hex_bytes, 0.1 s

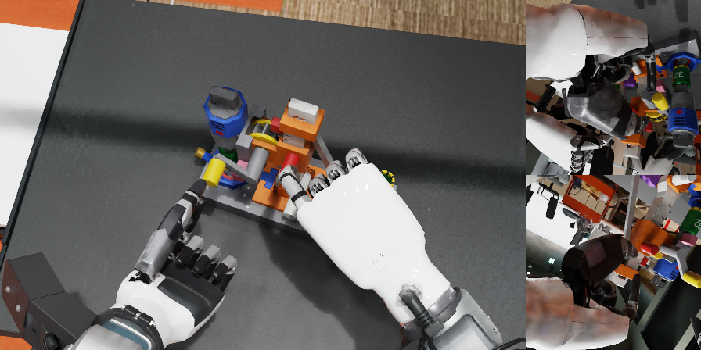R 39 583 252, -34 56 76, -62 -74 26, 28, tips 11 83 183, 0 126 182, -11 82 116, -28 85 117, -46 87 119. L -61 584 236, 36 -1 93, 7 -100 -4, 38, tips 6 -73 186, -4 -131 181, -16 -84 118, -33 -83 117, -51 -87 118. Camera 765, 0 91 41, 100 0 0

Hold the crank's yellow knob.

8037F88258008008009E1800800800800800800800800800800800800800800800800800800800800800A27800800800800800800800800800800800800800800800
